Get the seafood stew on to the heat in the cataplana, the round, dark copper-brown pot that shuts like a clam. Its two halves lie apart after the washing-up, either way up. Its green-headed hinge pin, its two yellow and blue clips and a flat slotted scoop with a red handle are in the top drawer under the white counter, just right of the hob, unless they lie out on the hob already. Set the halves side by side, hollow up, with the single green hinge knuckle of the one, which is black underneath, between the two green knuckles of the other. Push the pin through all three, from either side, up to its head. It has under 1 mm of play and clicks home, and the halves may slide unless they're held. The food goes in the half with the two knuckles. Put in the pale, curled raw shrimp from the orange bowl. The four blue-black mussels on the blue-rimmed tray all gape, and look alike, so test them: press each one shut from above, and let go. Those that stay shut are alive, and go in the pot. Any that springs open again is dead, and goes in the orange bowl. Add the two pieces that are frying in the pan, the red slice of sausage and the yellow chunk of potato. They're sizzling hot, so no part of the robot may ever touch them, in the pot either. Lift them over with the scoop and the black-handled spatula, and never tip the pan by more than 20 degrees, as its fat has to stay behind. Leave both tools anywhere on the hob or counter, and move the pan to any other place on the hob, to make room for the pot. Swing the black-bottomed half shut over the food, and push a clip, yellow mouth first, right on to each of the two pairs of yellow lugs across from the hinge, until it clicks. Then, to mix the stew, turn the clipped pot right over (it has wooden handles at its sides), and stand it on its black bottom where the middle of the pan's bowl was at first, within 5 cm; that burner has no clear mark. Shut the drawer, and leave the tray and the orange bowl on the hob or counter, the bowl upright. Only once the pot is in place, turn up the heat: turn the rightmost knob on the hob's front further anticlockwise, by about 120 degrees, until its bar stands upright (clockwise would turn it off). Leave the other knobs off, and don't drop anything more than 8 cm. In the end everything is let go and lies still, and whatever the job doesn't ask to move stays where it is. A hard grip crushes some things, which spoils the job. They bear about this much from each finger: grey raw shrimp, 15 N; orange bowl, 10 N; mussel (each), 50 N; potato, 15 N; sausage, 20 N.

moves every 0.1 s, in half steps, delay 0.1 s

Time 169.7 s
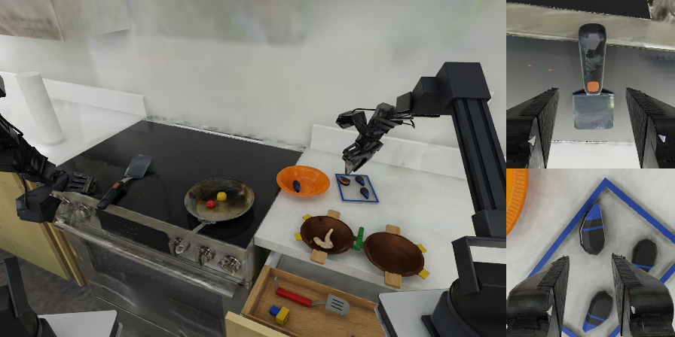C533 R579632451480594528581500558033 L386627418512581557402500521053

hold
hold
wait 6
R494510504500504500500
R491520507500510500500
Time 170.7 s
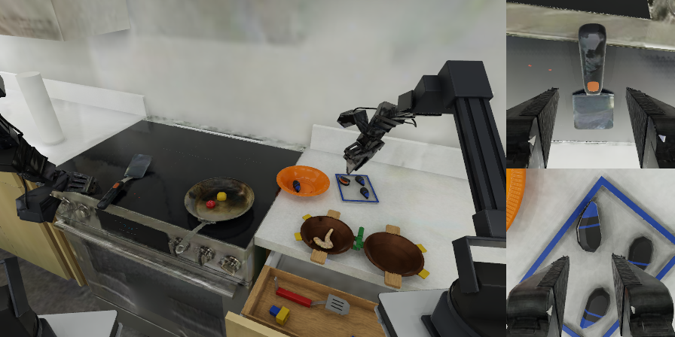C533 R579632452481594529582499557033 L386627418512581557402500521053

R489528511500512500500
R485536511498512500500
R481548507496506500500
R480554501
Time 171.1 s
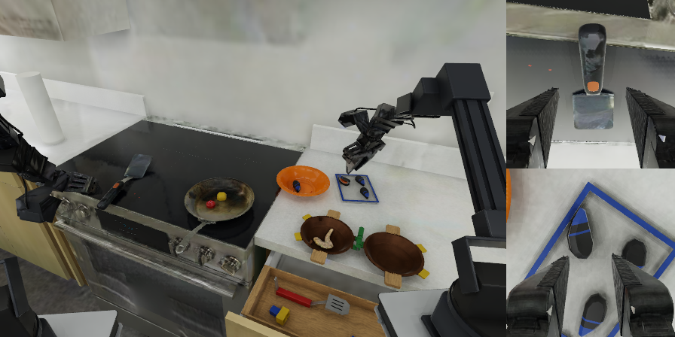C533 R579635454483594531586499552033 L386627418512581557402500521053

R484556499
R486552499
R486544497
R486532497
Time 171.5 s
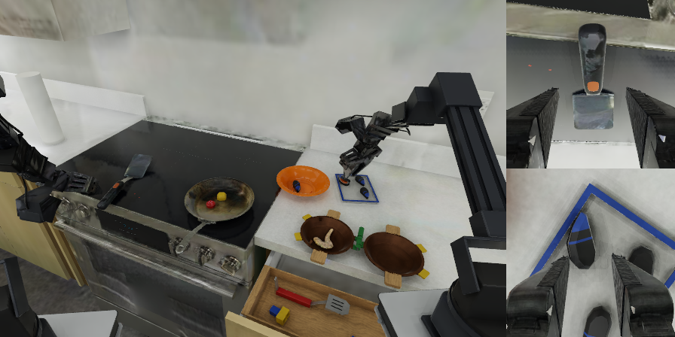C533 R579640454483594530586499552033 L386627418512581557402500521053

R486524497
R486522497
R486522495
R490522499
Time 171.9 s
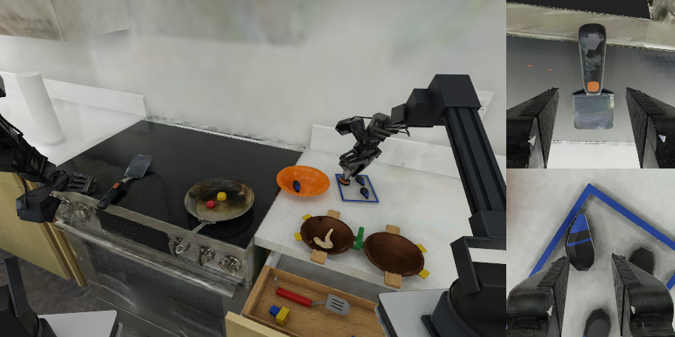C533 R578641454483594530586499552033 L386627418512581557402500521053

R498516504
R506508506
R514506507
R512506503
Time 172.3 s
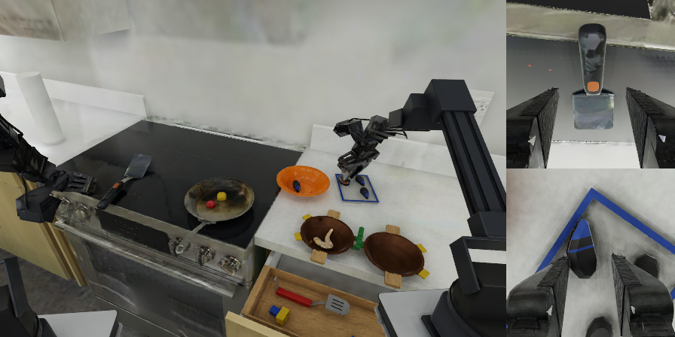C533 R578642455482594530585500553033 L386627418512581557402500521053

R510506501
R510506499
R510508497
R510512497
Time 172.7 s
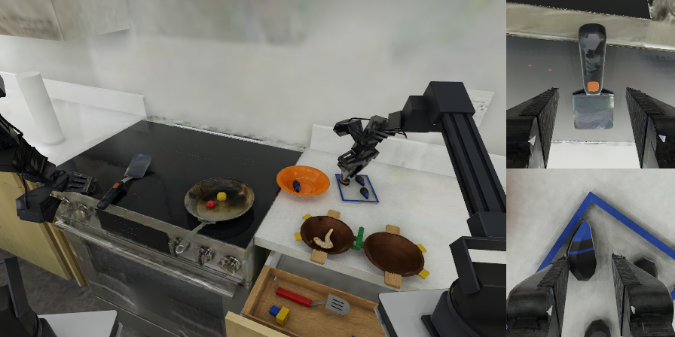C533 R578642456482594530585500553033 L386627418512581557402500521053

R508518497
R506518496
R506512498
R506514496
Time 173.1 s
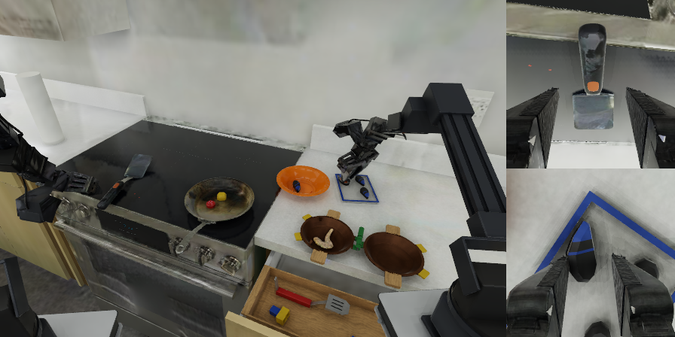C533 R578643456482594530585499553033 L386627418512581557402500521053

R506512494
R506510494
R504512494
R507512492
R506510494
R504510494
R504510494
R506508494
R506510494
R504510494
R506510494
R506508494
R506510494
R504510494
R506510494
R506508494
R502496498
R500486500
R498488494
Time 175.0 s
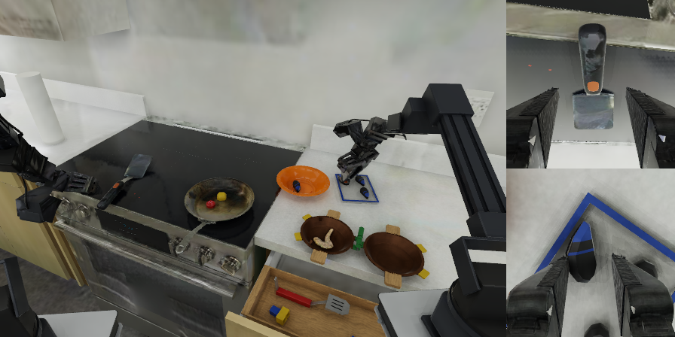C533 R578643456482594530585500552033 L386627418512581557402500521053

R497486492
R497486490
R495486490
R494486494
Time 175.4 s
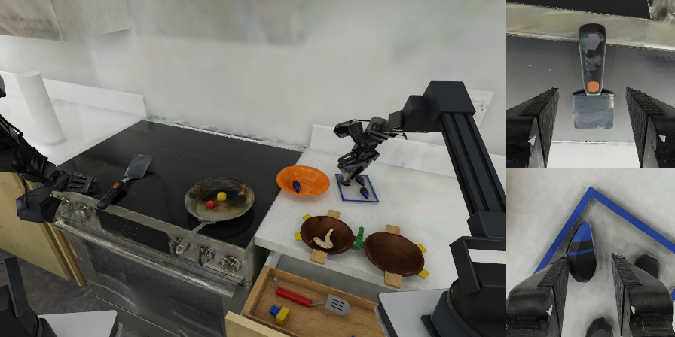C533 R578643454482594529586500551033 L386627418512581557402500521053

R494486496
R494486500
R498484502
R496492502
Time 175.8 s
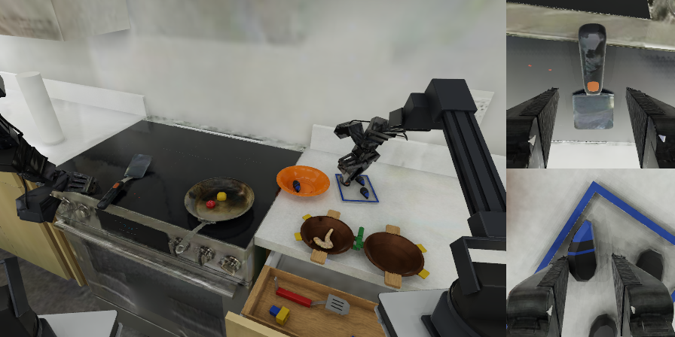C533 R578643454482594529586500552033 L386627418512581557402500521053

R496496502
R496498502
R496504502
R496510500
R498510502
R496510500
R494508500
R496510500
R496510500
R496508500
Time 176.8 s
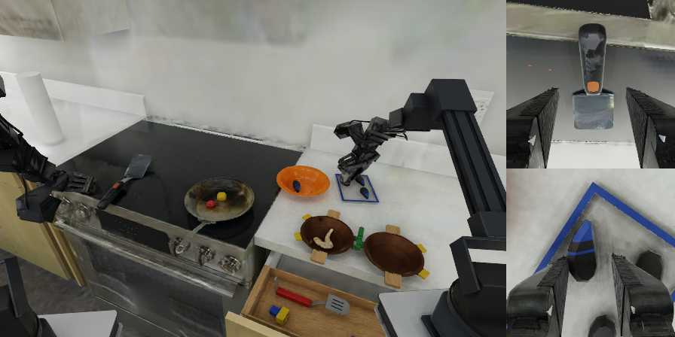C533 R578645453482594529586500551033 L386627418512581557402500521053

R498498502
R498498504
R500496504
R498496504
R498496502
hold
hold
R496498502
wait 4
R498498500500502500480
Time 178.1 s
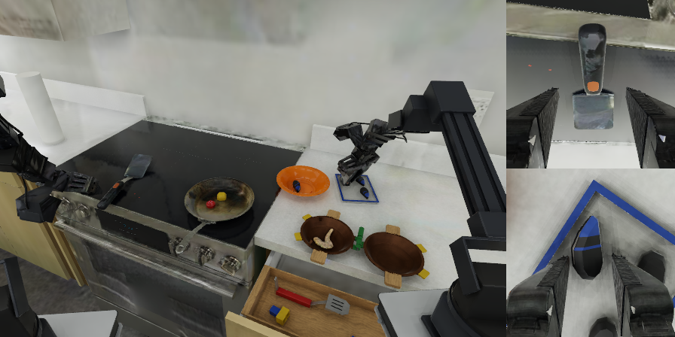C533 R578645454483594529586500552029 L386627418512581557402500521053

R498498500502502500480
R498500500500500500489
R498498498500500500491
R498498498500500500491
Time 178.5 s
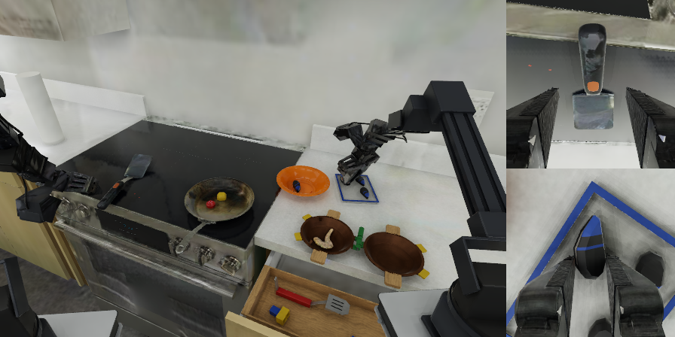C533 R578645454483594530586499552023 L386627418512581557402500521053

R500498498500500500491
R494456498
R492416495
R462394495498512500490
R436392495498522498490
R414424492498522498490
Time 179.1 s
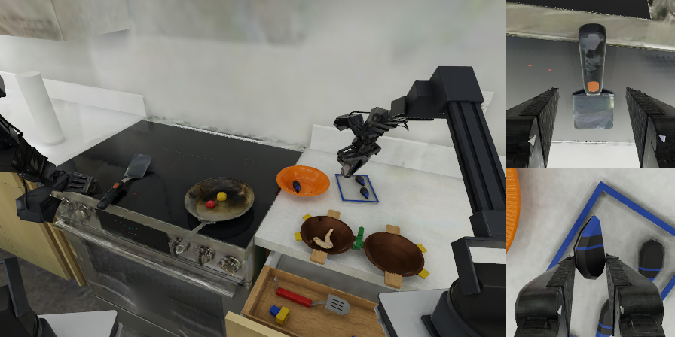C533 R571630452486595528590501543023 L386627418512581557402500521053

R411452488498518498490
R428468491498514498490
R434478491498516498490
R432484491498518496490
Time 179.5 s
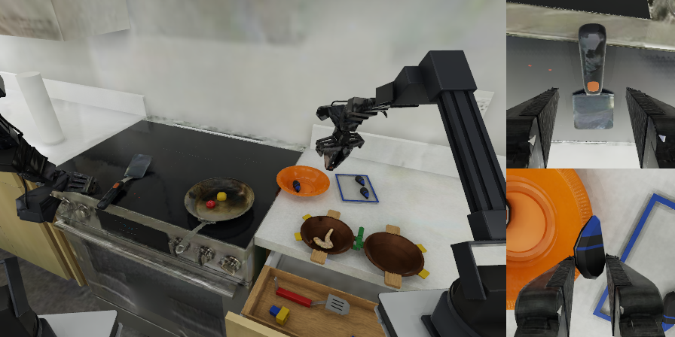C533 R557627449489596526595502532023 L386627418512581557402500521053

R434488491498516496490
R436508491498512496490
R444526494500512498490
R456540497498514498490
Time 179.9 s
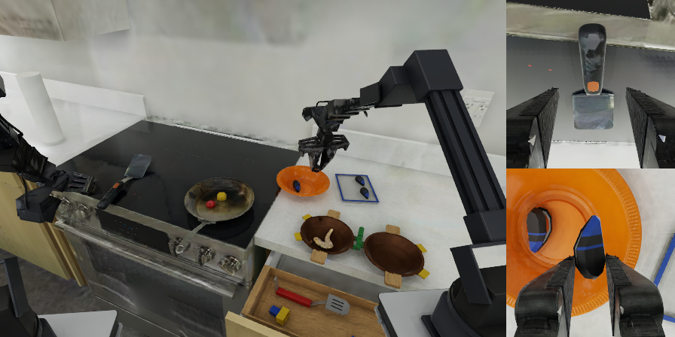C533 R547628447493596526597501524023 L386627418512581557402500521053

R476536498498508498490
R490536501
R498538506
R504542506
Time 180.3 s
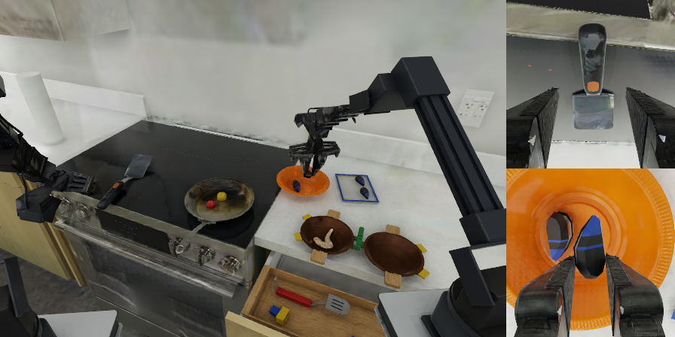C533 R543634446494597525598500521023 L386627418512581557402500521053

R502536506
R502530506
R502524506
R502522506
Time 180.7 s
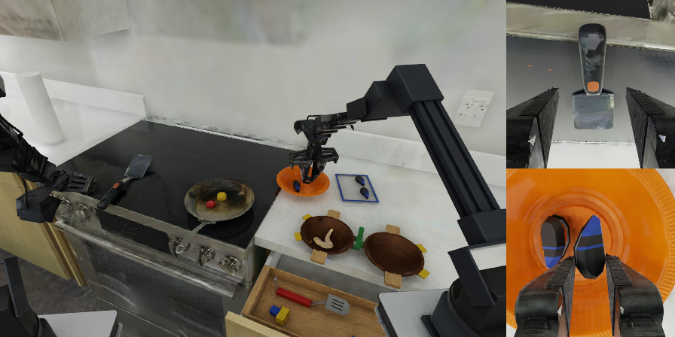C533 R543639446494597525598500521023 L386627418512581557402500521053

R502524506
R502522504
R502522504
R502514506
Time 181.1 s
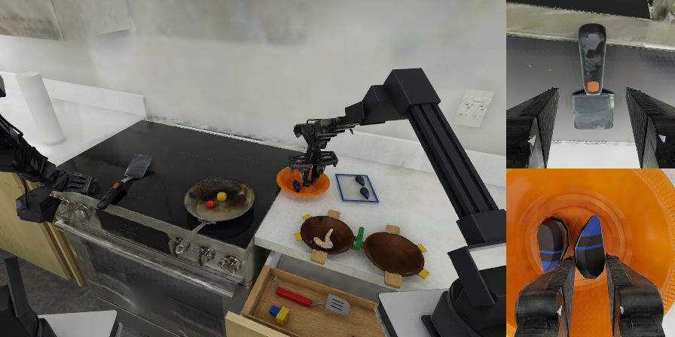C533 R543642446494597525598500521023 L386627418512581557402500521053

R502510506
R502506506
R502506504
R502506504
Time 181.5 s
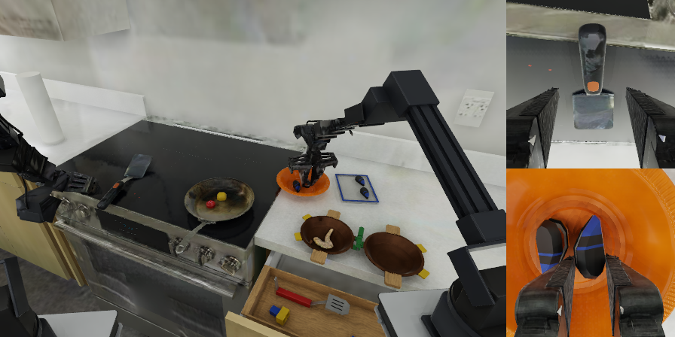C533 R543642447494597525598500521023 L386627418512581557402500521053

R502506502
hold
hold
hold
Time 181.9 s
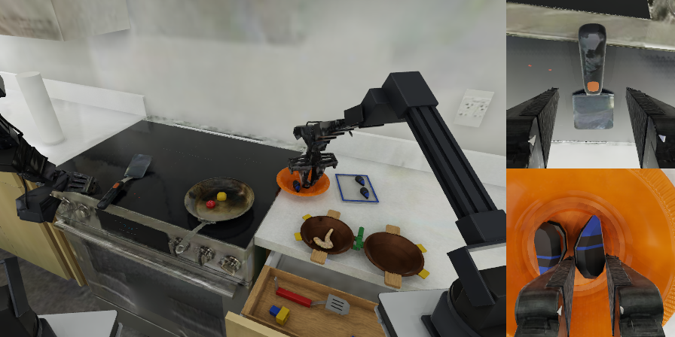C533 R543643447495597525598500521023 L386627418512581557402500521053

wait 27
R498500500500500500514
R498500500500500500511
R500500500500500500507
hold
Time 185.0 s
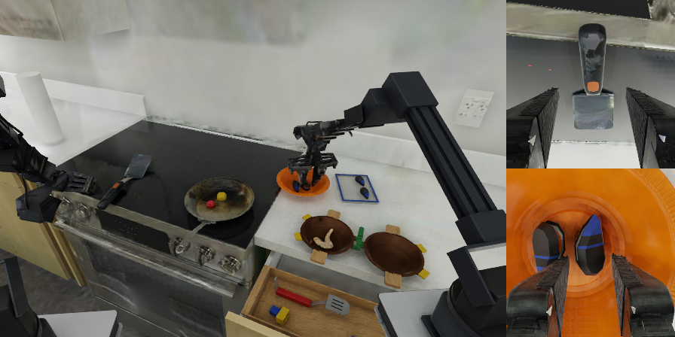C533 R543643447495597525598500521033 L386627418512581557402500521053

hold
hold
R510458501
R516414501
R545412509504496502500
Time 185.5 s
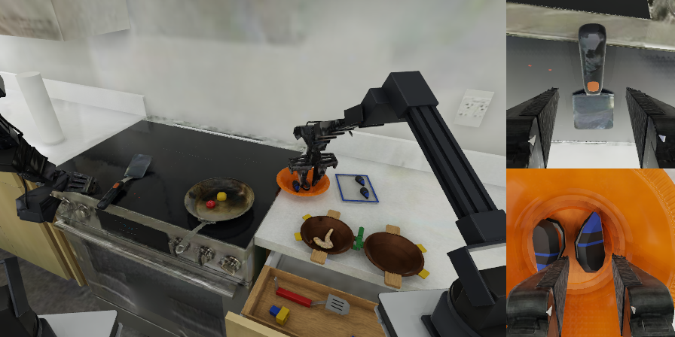C533 R544639446495597524598500521033 L386627418512581557402500521053

R569430517508492505500
R581460514506494504500
R587472514506496504500
R585476518508494505500
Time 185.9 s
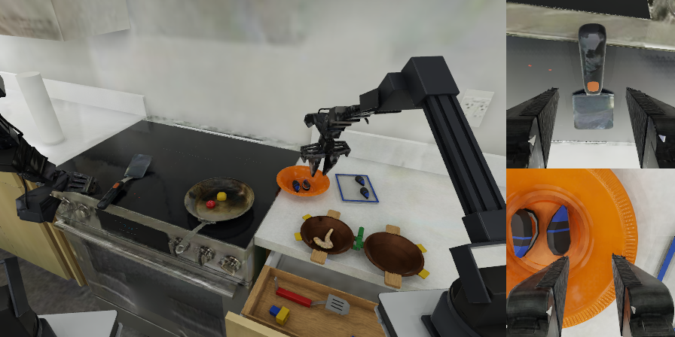C533 R556632448491596526596502528033 L386627418512581557402500521053

R585476518510494505500
R567478513508498505500
R569478513510498505500
R575480513512496503500
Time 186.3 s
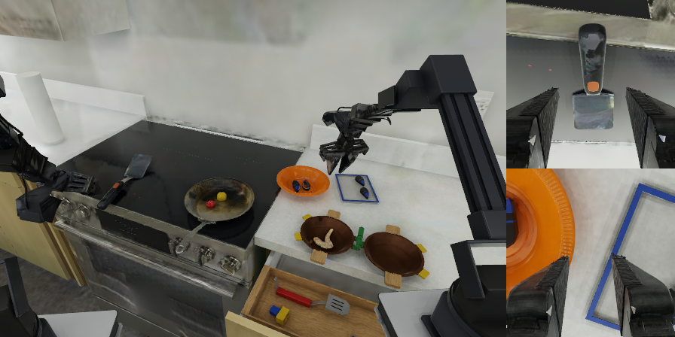C533 R568632450487595529595503532033 L386627418512581557402500521053

R581478516512496503500
R569478515510498503500
R565478513510500501500
R553480514510498501500
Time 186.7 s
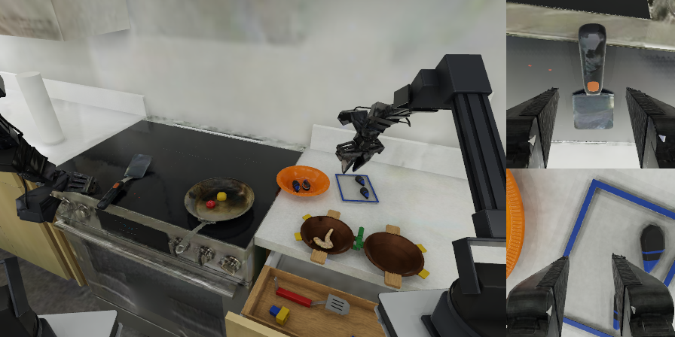C533 R579631452486593533594502534033 L386627418512581557402500521053

R545480513510498501500
R541482511510500501500
R539482511508500501500
R535484509506500500500
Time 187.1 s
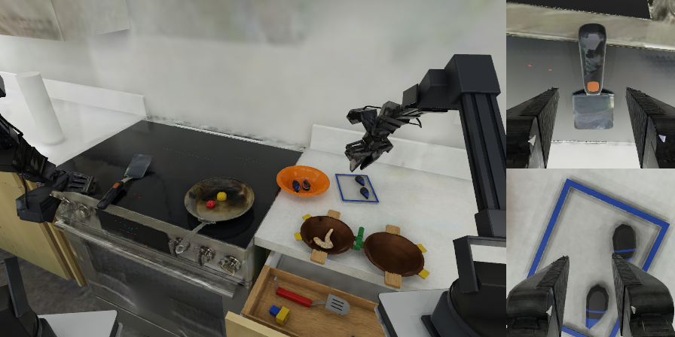C533 R584631453485592536593501536033 L386627418512581557402500521053

R529484508
R527486508506502500500
R526488506
R528490506506500500500
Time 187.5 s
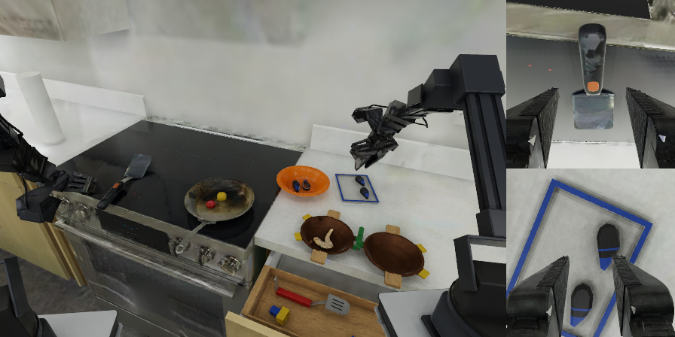C533 R588630454485591538593501536033 L386627418512581557402500521053

R522492504
R518492503
R514492503
R512492503
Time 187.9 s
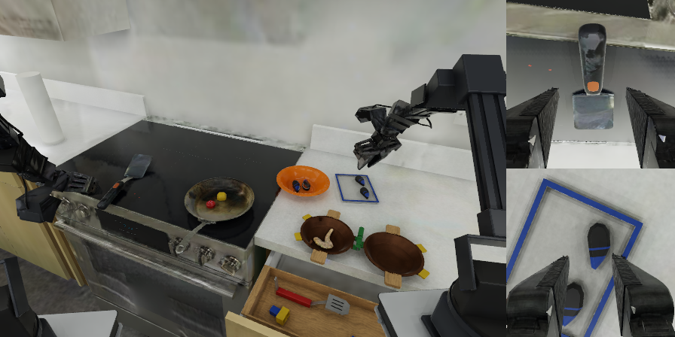C533 R589629454484591539593500536033 L386627418512581557402500521053

R510494503
R510494503
R510494503
R510494501
R506496500
R502494500
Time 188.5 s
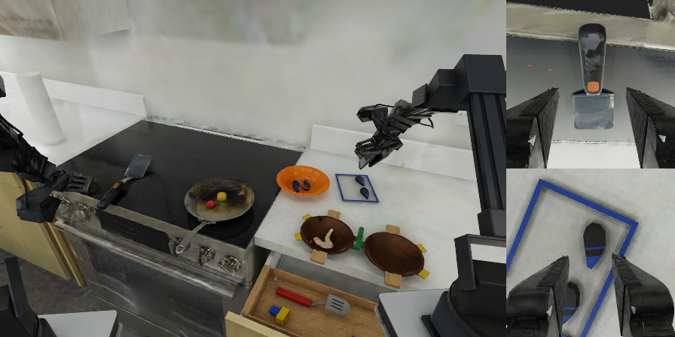C533 R590629454485591539593500536033 L386627418512581557402500521053

hold
hold
hold
hold
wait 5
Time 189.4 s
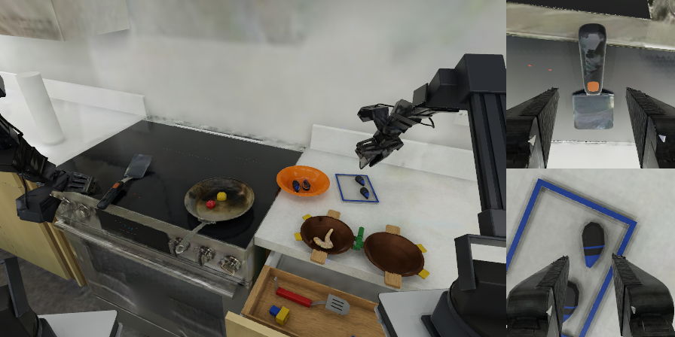C533 R590629454485591540593500536033 L386627418512581557402500521053

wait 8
R497516508
R495530514
R491546519
R487564515
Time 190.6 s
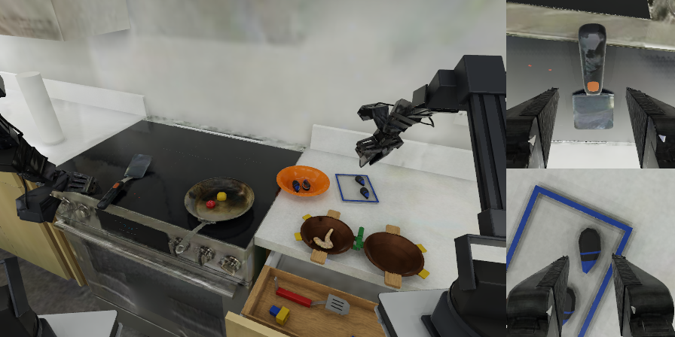C533 R591630456485590541593499536033 L386627418512581557402500521053

R485550507
R488548503
R492546501
R492552499
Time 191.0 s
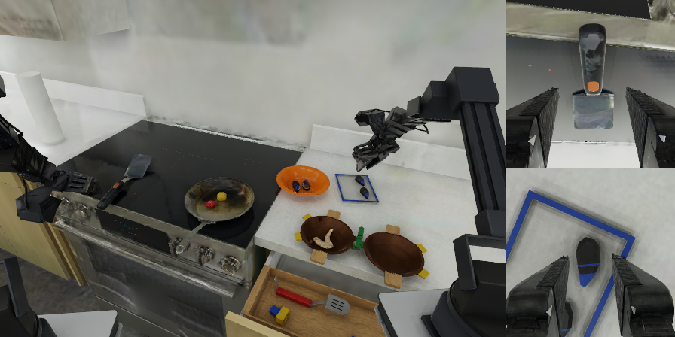C533 R590635458485590541593499536033 L386627418512581557402500521053

R492540499
R490536497
R490536497
R490540497
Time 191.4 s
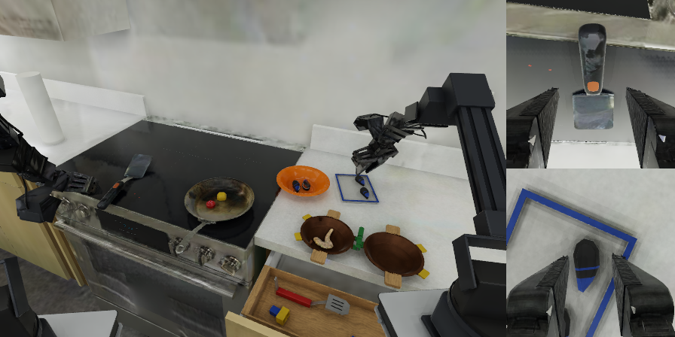C533 R590639458485590541594499535033 L386627418512581557402500521053

R490540497
R490540495
R490534495
R490530495
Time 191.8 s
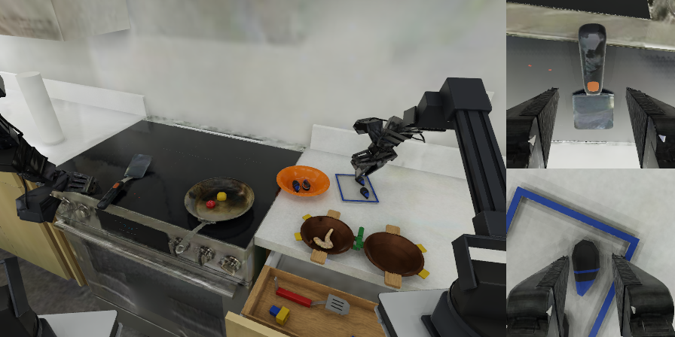C533 R590641458485590541594499535033 L386627418512581557402500521053

R490524497
R490524497
R490522497
R490522495
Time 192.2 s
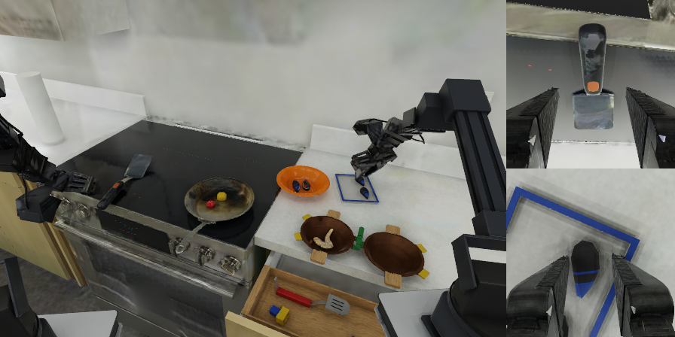C533 R590643458485590541594500535033 L386627418512581557402500521053

R492518493
R494508498
R496504500
hold
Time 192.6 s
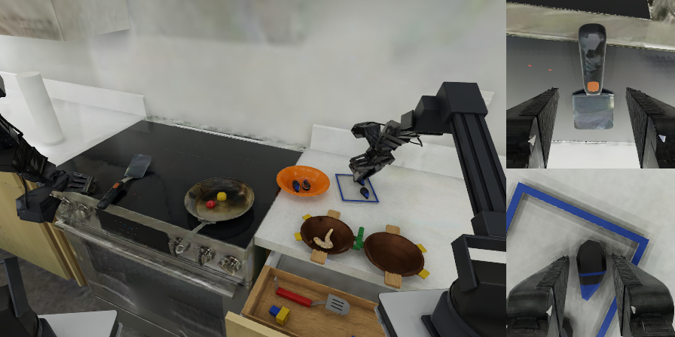C533 R589644458485590540593500536033 L386627418512581557402500521053

hold
hold
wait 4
R500502498498500500480
R504500500500500500480
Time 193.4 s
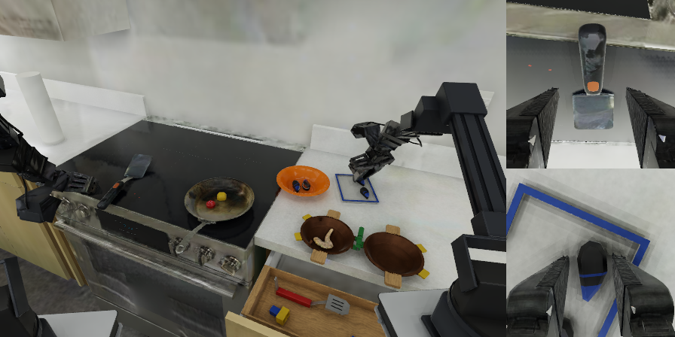C533 R589644458485591540593500536025 L386627418512581557402500521053

R502500500500500500489
R500500500500500500492
R500500500500500500492
R500502498500500500492
R495456492
R489412483
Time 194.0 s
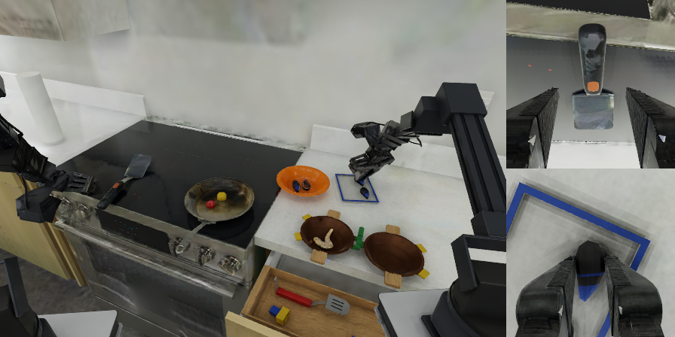C533 R589643456485591538593501536022 L386627418512581557402500521053

R476402468498506498490
R463414457496508498490
R454438447492508497490
R450452442492504497490
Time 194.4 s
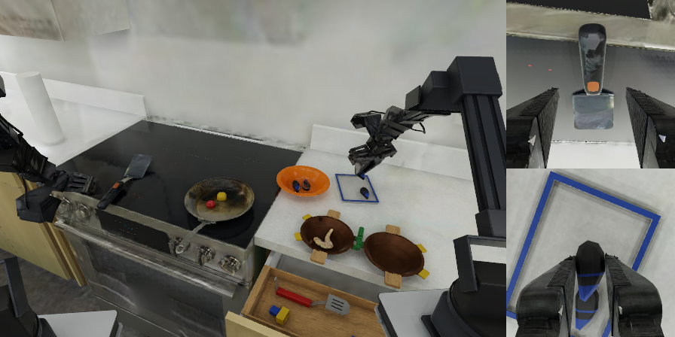C533 R582632448487593535595502531022 L386627418512581557402500521053

R454460439492504497490
R454464437492504497490
R469470456
R467474456496502498490
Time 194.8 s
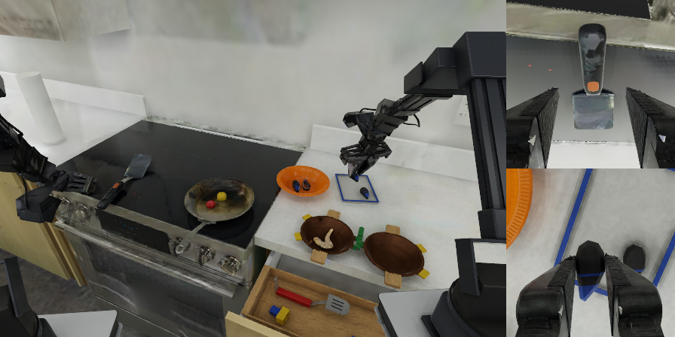C533 R575628439488594531596502529022 L386627418512581557402500521053

R464476445496504498490
R458478439494504498490
R452480436494502496490
R451482434494500496490
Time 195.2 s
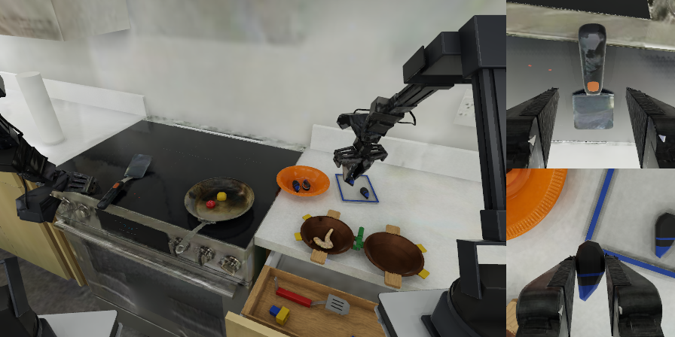C533 R569626429490596527596503526022 L386627418512581557402500521053

R451486430494500496490
R467488452
R467490452
R464490441498500498490
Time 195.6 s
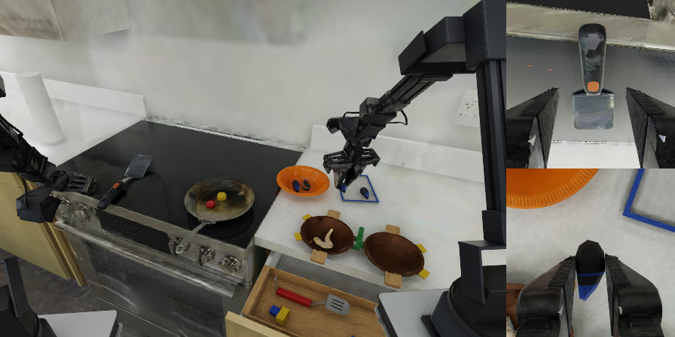C533 R561625420492597524597502526022 L386627418512581557402500521053

R460492439496500496490
R453498434494496496490
R453504432494492496490
R453506428494492498490
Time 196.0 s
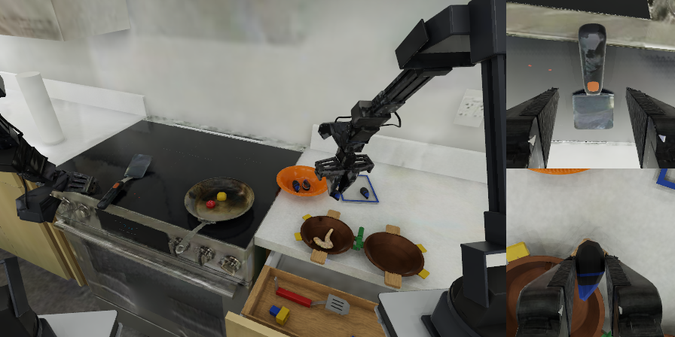C533 R553625409493597522596501526022 L386627418512581557402500521053

R466504445496494498490
R468514448496496496490
R470526444494498496490
R466532441494496496490
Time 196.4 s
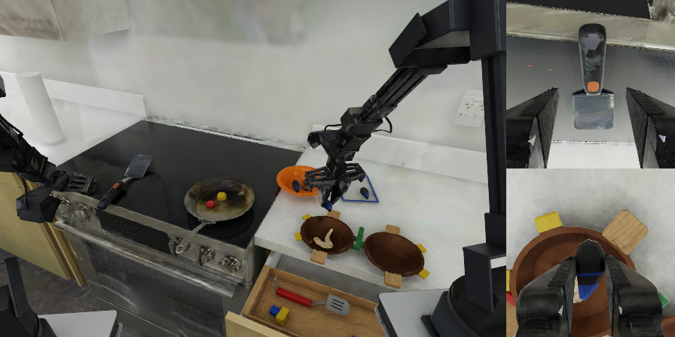C533 R546628400494598519596500528022 L386627418512581557402500521053

R477542458494496498490
R490548471
R501550480
R503546480
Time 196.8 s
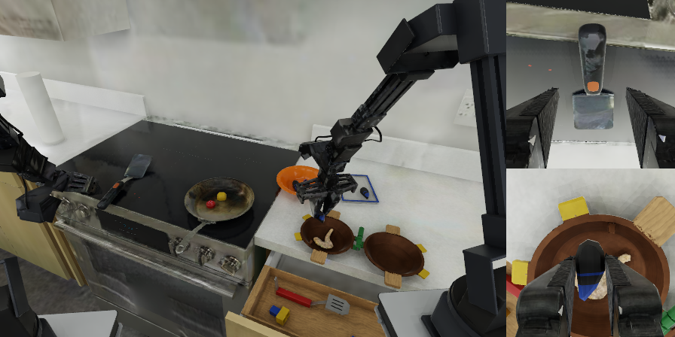C533 R543634397494598518596500530022 L386627418512581557402500521053

R501538482
R501534484
R501530484
R501528484
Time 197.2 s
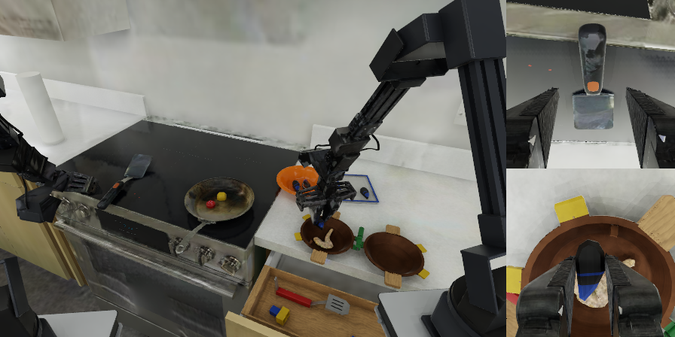C533 R543638396494598518596500529022 L386627418512581557402500521053

R499526486
R501526486
R501522486
R501514490
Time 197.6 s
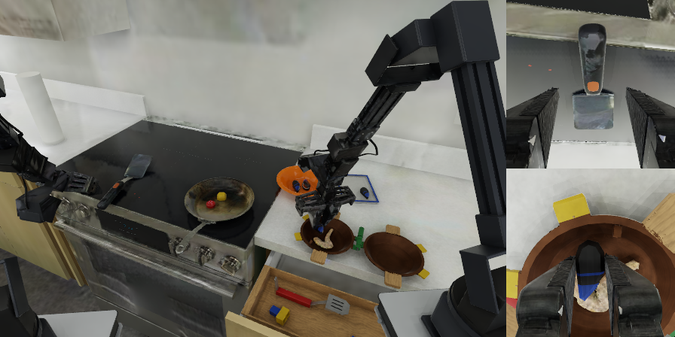C533 R543640396494598518596500529022 L386627418512581557402500521053

R501512490
R501510490
R501510490
R501510490
R500506494
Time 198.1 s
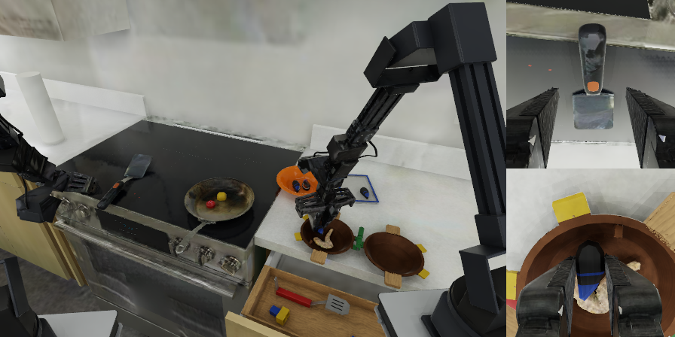C533 R543641395494598517596500529022 L386627418512581557402500521053

R500504494
R500502494
R500502496
R502502496
R502502496
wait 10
R500500500500500500515
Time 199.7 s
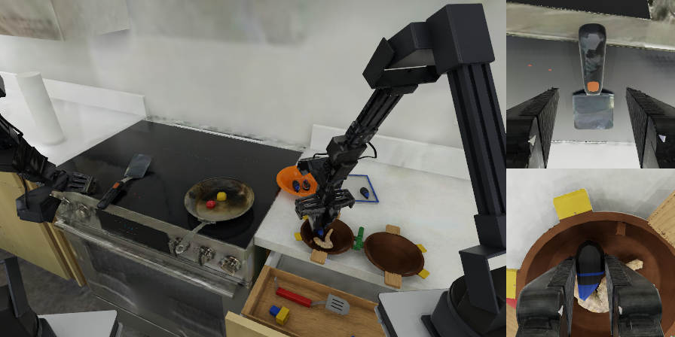C533 R543642395495598517596500530022 L386627418512581557402500521053

R500498502500500500515
R500500500500500500511
hold
hold
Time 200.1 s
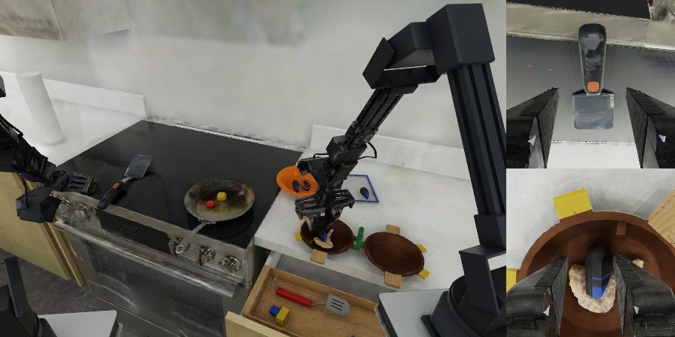C533 R543642395495598517596500530036 L386627418512581557402500521053

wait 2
R504458506
R509418509
R528416532500504498500
R546442551498506498500
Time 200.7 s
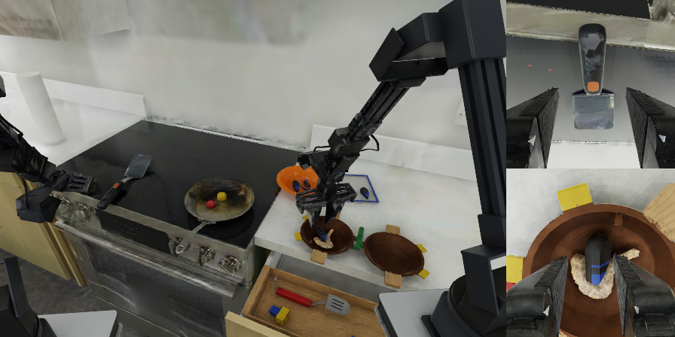C533 R545633396496599515595500530036 L386627418512581557402500521053

R545468549496506498500
R548476560498508500500
R549484566498508500500
R555494566496508498500
